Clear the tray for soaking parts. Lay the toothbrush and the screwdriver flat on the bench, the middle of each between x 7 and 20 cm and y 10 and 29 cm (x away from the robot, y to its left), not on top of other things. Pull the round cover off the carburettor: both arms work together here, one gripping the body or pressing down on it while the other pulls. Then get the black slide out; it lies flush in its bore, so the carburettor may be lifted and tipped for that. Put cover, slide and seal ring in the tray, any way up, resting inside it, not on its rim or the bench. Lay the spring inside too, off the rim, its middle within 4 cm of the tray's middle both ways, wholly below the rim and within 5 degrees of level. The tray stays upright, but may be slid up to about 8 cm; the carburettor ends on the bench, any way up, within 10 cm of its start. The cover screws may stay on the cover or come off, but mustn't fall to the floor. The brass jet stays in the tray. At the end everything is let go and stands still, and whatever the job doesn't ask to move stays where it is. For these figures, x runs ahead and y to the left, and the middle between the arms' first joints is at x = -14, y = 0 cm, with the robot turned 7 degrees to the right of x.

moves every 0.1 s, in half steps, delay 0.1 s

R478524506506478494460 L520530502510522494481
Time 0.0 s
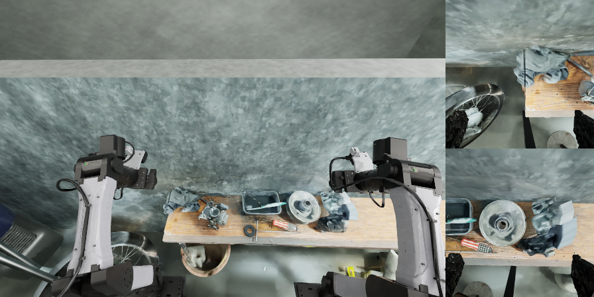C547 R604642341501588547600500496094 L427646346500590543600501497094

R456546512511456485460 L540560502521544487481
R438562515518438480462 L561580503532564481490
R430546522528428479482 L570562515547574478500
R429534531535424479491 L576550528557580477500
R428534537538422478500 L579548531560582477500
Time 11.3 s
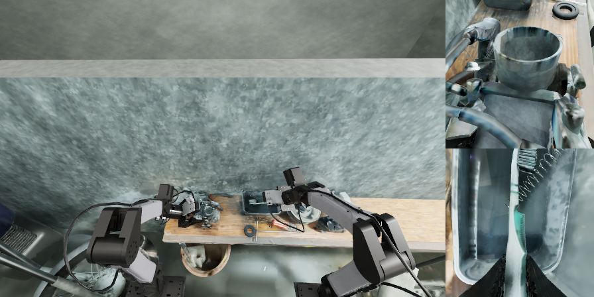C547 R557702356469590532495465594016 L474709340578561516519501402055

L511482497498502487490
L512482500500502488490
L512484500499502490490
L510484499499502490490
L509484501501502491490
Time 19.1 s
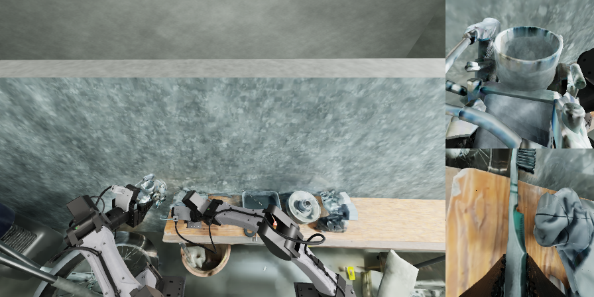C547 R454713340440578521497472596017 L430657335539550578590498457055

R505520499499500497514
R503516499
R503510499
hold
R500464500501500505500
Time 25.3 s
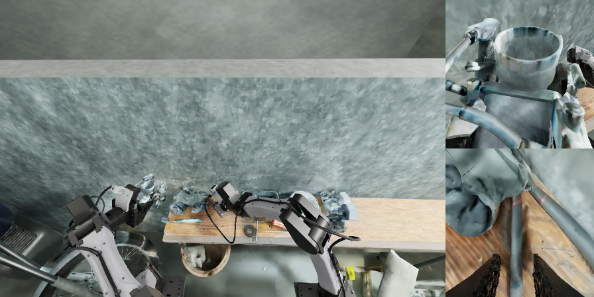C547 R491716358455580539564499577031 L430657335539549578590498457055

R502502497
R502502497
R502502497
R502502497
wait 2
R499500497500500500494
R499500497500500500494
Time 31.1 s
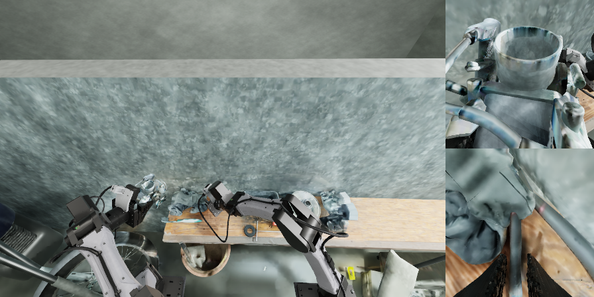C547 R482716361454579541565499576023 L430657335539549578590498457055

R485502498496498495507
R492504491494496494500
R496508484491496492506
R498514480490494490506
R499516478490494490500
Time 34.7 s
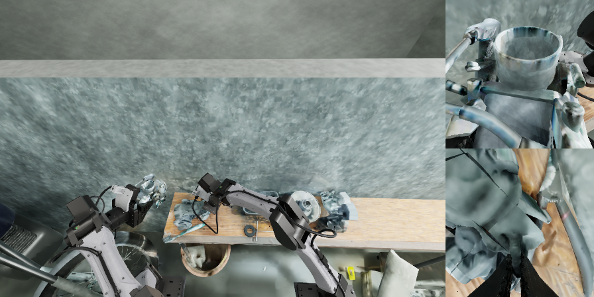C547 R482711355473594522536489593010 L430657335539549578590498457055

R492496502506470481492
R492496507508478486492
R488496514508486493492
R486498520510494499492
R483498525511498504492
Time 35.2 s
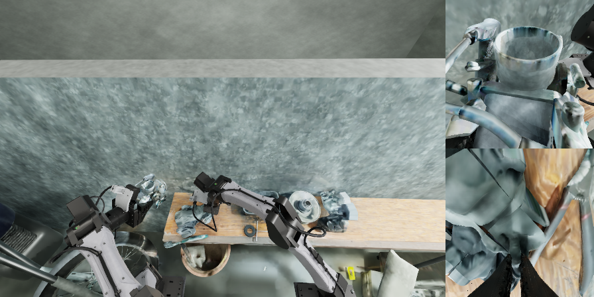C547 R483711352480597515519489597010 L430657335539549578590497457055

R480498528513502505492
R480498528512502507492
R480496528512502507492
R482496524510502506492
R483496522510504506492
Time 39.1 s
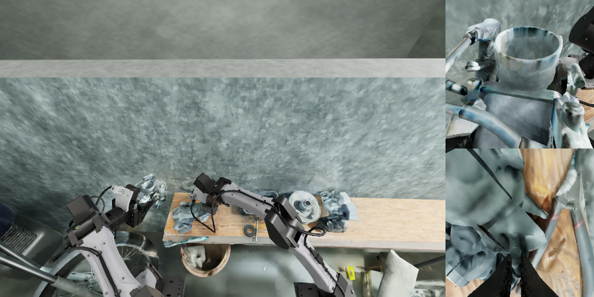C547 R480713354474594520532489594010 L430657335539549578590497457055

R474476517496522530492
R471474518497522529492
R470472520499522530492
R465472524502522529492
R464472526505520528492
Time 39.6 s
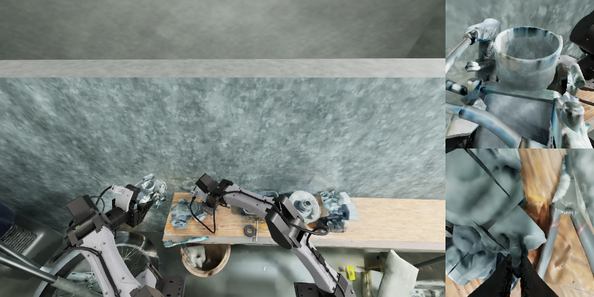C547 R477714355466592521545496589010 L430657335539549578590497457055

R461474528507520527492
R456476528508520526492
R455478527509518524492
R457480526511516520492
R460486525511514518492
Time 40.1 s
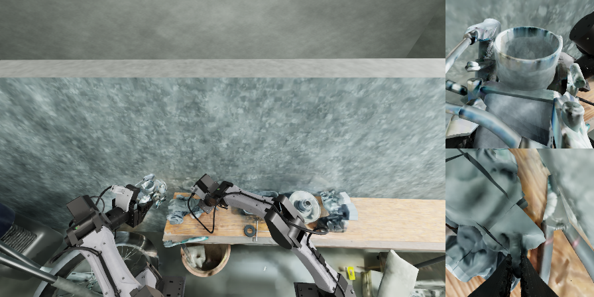C547 R473713359459587526555501584009 L430657335539549578590497457055

R467492521511510513492
R468498519510510510492
R468502519510510510492
R467506521510510510492
R466510522510510510492
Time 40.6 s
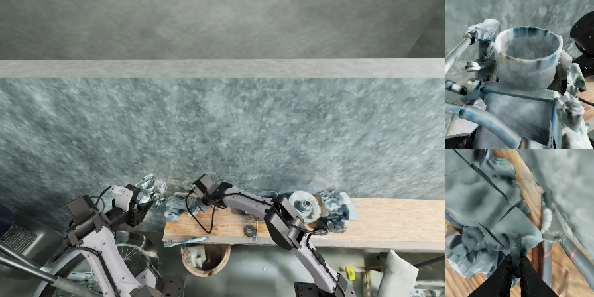C547 R470711360456584531559501580009 L430657335539549578590497457055

R470512520509508508492
R477512517508506507492
R479508516509504505492
R479506516509502505492
R480506514507502504492
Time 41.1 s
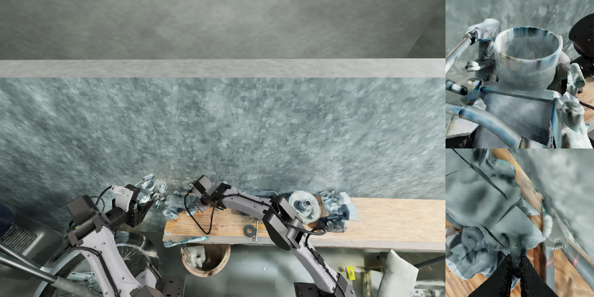C547 R469712361456583533562501579009 L430657335539549578590497457055

R481508512507502504492
R484506512505502503492
R485498510504500505492
R488490509
R492490507
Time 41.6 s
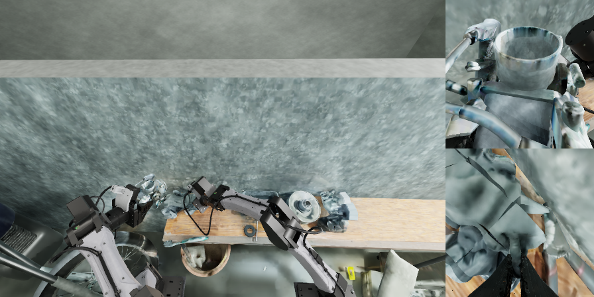C547 R467713362455582535562500578009 L430657335539549578590497457055

R498494503
hold
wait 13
R501504498500504500492
R503508499502508501492
R503510499503512502492
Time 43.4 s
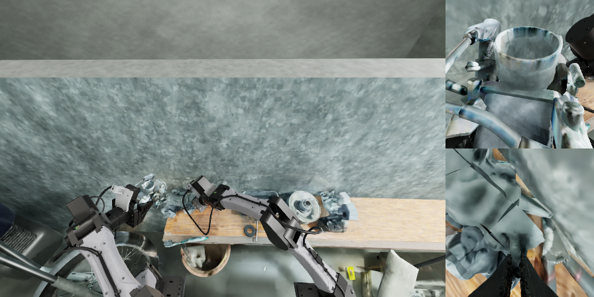C547 R466712362454581536562501578009 L430657335539549578590497457055

R504512500504514505492
R504506500506516506492
R504504500506516506492
R509504496504514500492
R512504495501510498492
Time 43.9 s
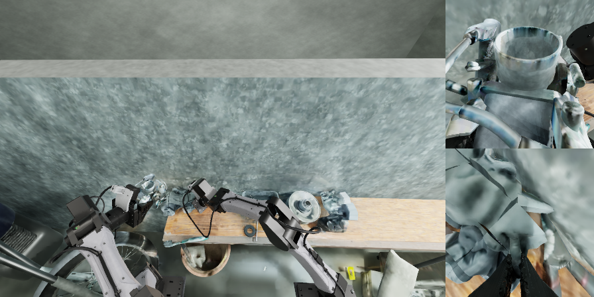C547 R465714363452577541567501575009 L430657335539549578590497457055

R515504495500508496524
R516504493499506495524
R515504490499506495518
R513504489496504495500
R513504489497504494500
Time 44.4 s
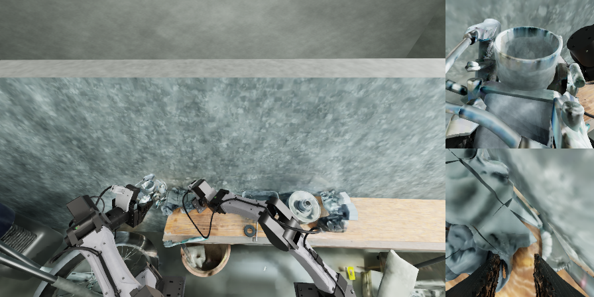C547 R465714364453577543569501573032 L430657335539549578590497457055

R513502489497502494500
R513502489497502494500
R512504491497500494500
R516492488
R522478482
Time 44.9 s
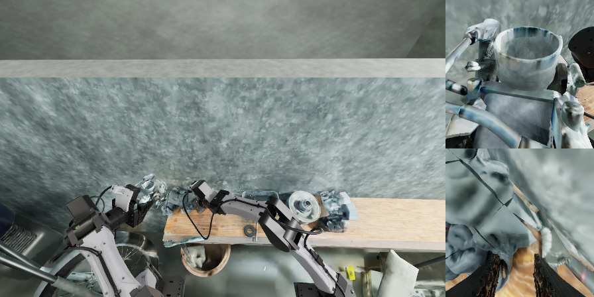C547 R466714363454577544570501572032 L430657335539549578590497457055

R526460471
R526442467
R523422465
R517400466505500507500
R502408485508502514500
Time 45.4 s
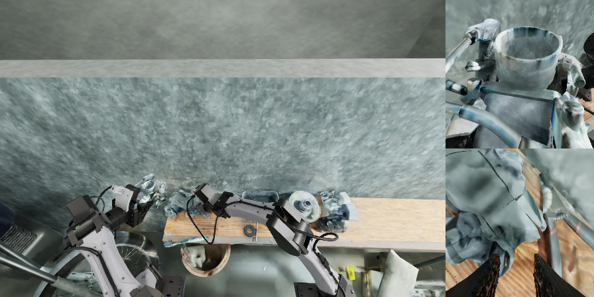C547 R475710353460583539569499573032 L430657335539549578590497457055

R489424503510502515500
R485452514508502514500
R486472517506502510500
R486474517506502510500
R483472518507502511500
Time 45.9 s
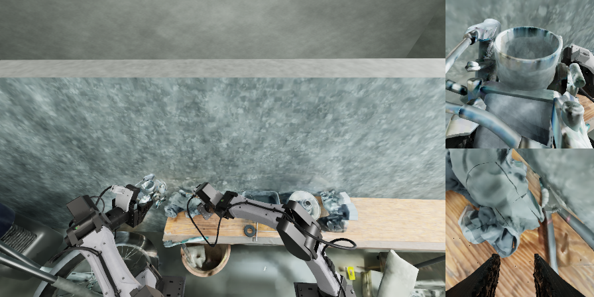C547 R476704351459582540569499573032 L430657335539549578590497457055

R483472518507502511500
R483472518507502511500
R484472516507502511500
R483474513506500510500
R485476510505500507500
R489480507503500506500
R490484506
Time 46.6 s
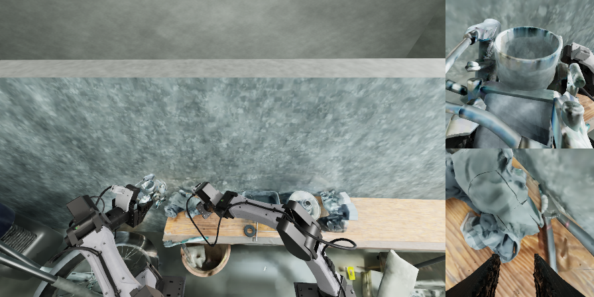C547 R474702353456580542569500572032 L430657335539549578590497457055

R495490504
R497494501
R498496499
hold
hold
hold
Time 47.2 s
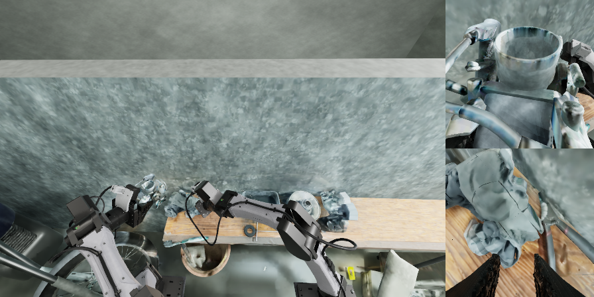C547 R473701353455579542569500572032 L430657335539549578590497457054

hold
hold
R499512478492496491469
R496524459483492481469
R497538445475490472487
R504570429468486463500
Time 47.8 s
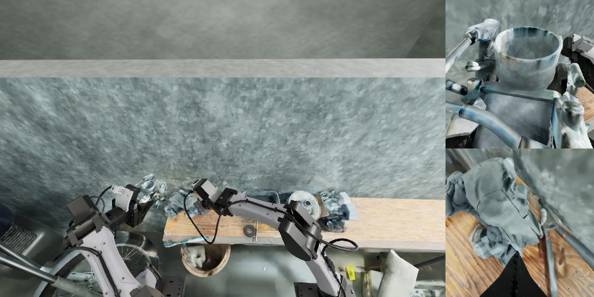C547 R470694353454578542569501573000 L430657335539549578590497457054

R514616432467488461500
R530638443467492461500
R536632458473496463500
R531620467477496471500
R523610472482496476500
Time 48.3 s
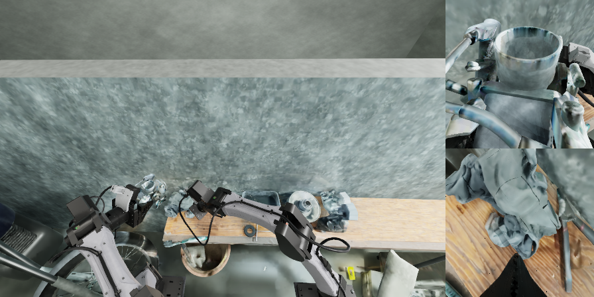C547 R470699347460585535566500575000 L430657335539549578590497457054

R519614474481498477500
R520624477482498476500
R518626476480498475500
R511610481482496478500
R502592488485496482500
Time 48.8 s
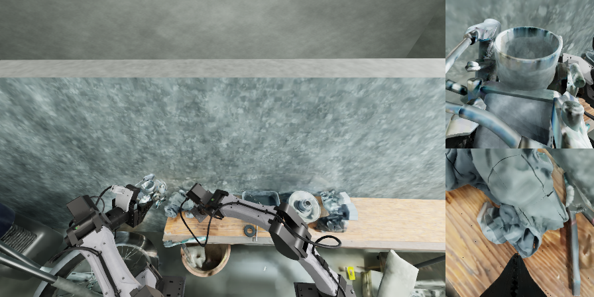C547 R470707347464588532566499575000 L430657335539549578590497457054

R498578492486496485500
R499574495485496482500
R501580494484496479500
R505586491482496478500
R511592488482496476500
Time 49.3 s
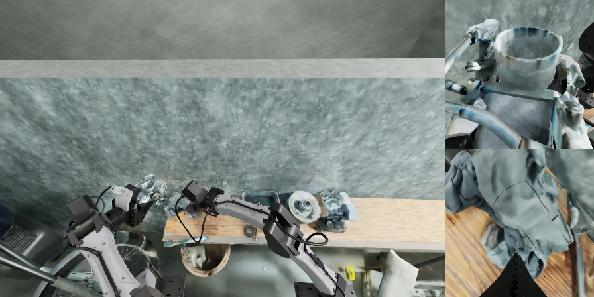C547 R463705351461586534566500575000 L430657335539549578590497457054

R511594488482496476500
R517592482482496476500
R525594477482496476500
R543592465482496476500
R553588456483496477500
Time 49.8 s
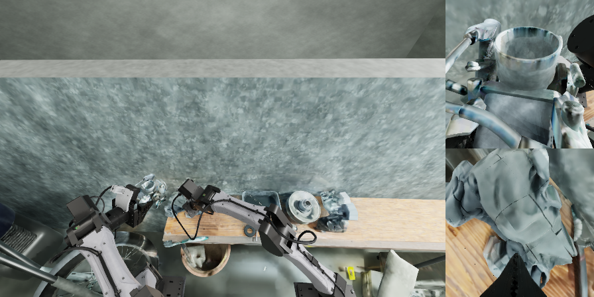C547 R462708351464587532566500575000 L430657335539549578590497457054

R561562450487492483500
R555506453496486495500
R547454458503482506500
R534436464509478512500
R516456477507482511500
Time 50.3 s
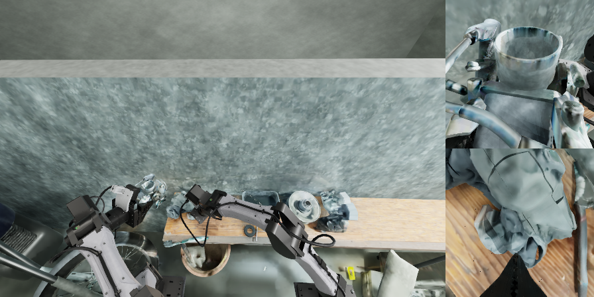C547 R472705345463588530563499578000 L430657335539549578590497457054

R504488484504484505500
R502522488498488499500
R509546484495490493500
R512548484493492492500
R509544484493492492500
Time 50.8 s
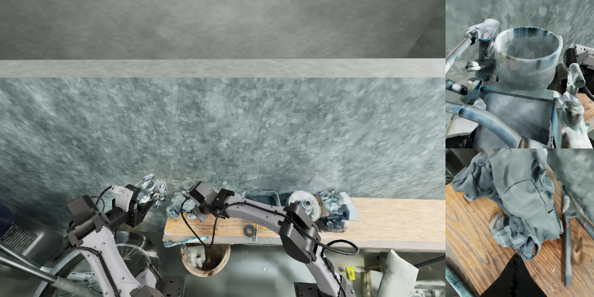C547 R471699345457584532560500580000 L430657335539549578590497457054

R509536489495494493500
R505528491497496494500
R504524493496498495500
R504520498
R503518499
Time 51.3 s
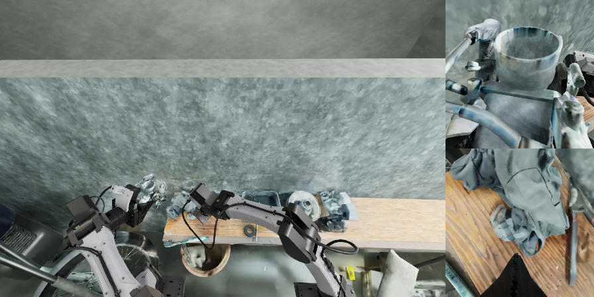C547 R472701343458586530558500581000 L430657335539549578590497457054

R503518499
R503516499
R503516499
R503514499
R503510499
hold
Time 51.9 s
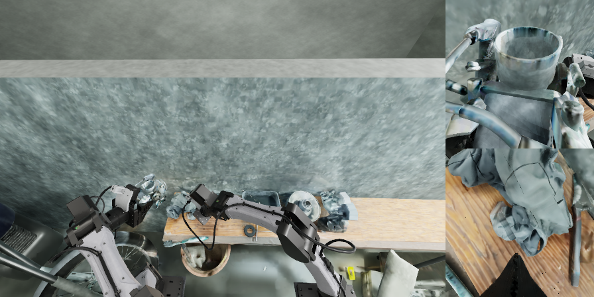C547 R472703343459586529558500582000 L430657335539549578590497457054

hold
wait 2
R504504509503486499540
R509508517503474499540
R510512527503462499536
R512512535504458500511
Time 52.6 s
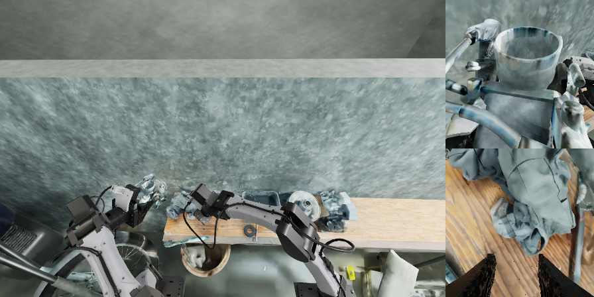C547 R473704344457587525551500586045 L430657335539549578590497457054

R508516530504458500506
R500514523505460503500
R491516511504468505500
R485518505504478505500
R485510505503486506500
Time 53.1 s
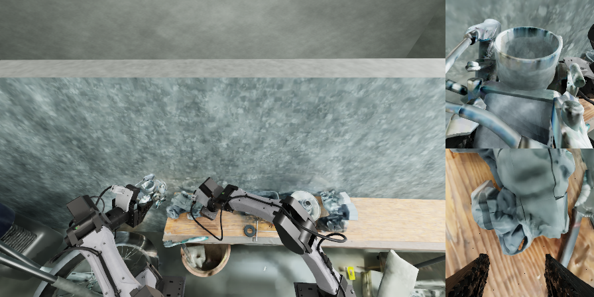C547 R476711348455588517533499594050 L430657335539549578590497457054

R488512505502492504500
R493514505
R495516504500496500500
R496514502
R496512502
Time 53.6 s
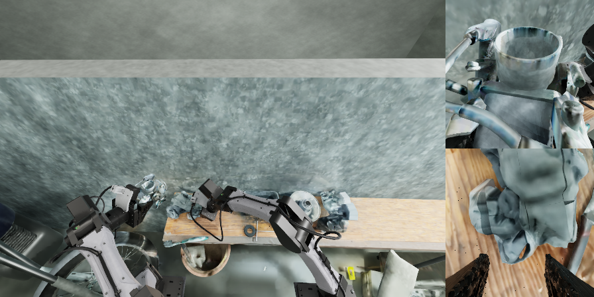C547 R475714348455588516531499595050 L430657335539549578590497457054

R495510504
R494510506499498502500
R495512504
R496510502
R495500504
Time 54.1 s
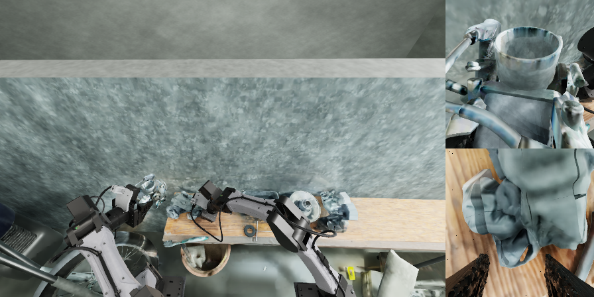C547 R476717348456588515530499595050 L430657335539549578590497457054

R494498506
R495498504
R495498504
R495498504
R497498505
R498498503
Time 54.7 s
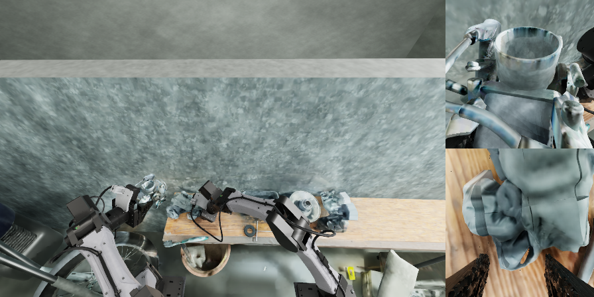C547 R475717348455588514530500595050 L430657335539549578590497457054

R498496503
R498498503
R498496503
R498496503
R498498503
R498498503
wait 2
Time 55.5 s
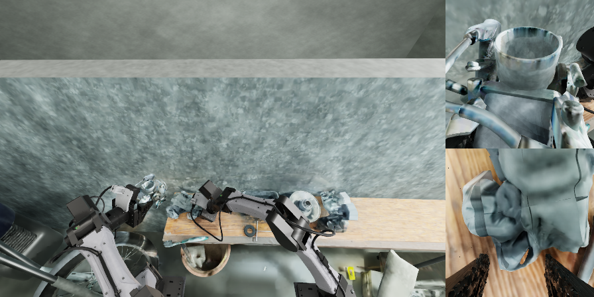C547 R475717349454588514530500596050 L430657335539549578590497457054

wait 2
R496498502501500498495
R494498503501500498495
R495498501499500497492
R502498497499500497492
R506498494498500496492
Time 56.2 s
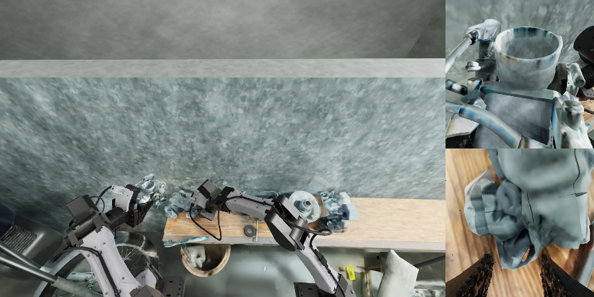C547 R473717350453587515529499596040 L430657335539549578590497457054

R508500493498500496492
R508500493498500496492
R508500493498500496492
R507500492498500496492
R507500492498500496492
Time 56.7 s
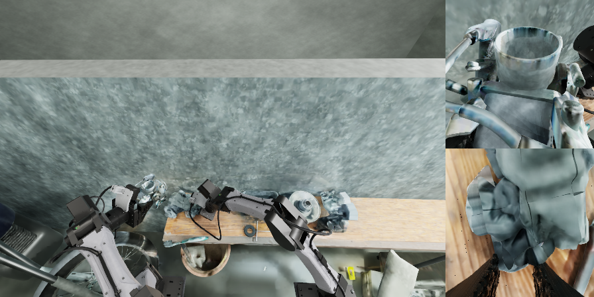C547 R473717350453587515529499596030 L430657335539549578590497457054

R506498494499500497495
R506498494499500497495
R505498496499500497506
R505498496
R505498496
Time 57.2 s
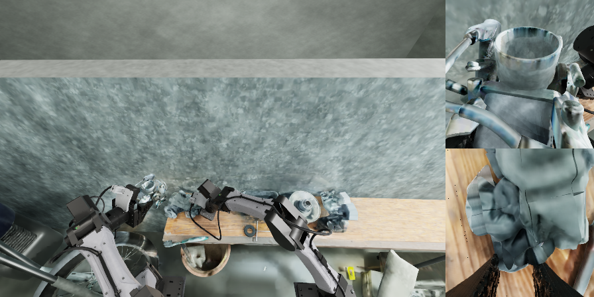C547 R473717350454587515529500596030 L430657335539549578590497457054

R504498498
R504498498
R504498498
R504498498
R503498499
R504498498
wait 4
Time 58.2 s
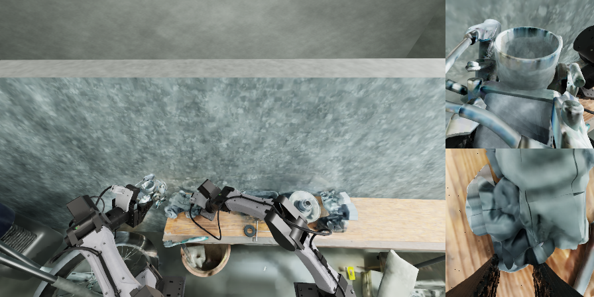C547 R474717349454588514529500596030 L430657335539549578590497457054

hold
hold
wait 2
R496488502
R494478503
R490472506
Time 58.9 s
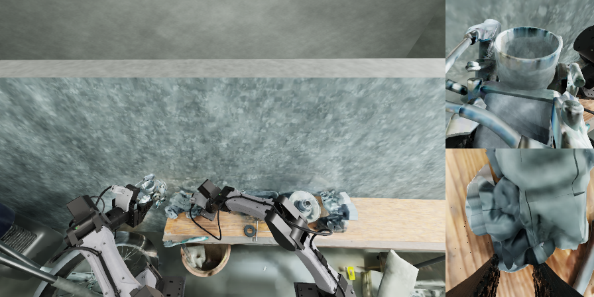C547 R474717349455588513529500596030 L430657335539549578590497457054

R485466510
R476466521504496505500
R466468531507494508500
R458476538508492509500
R459496536505492507500
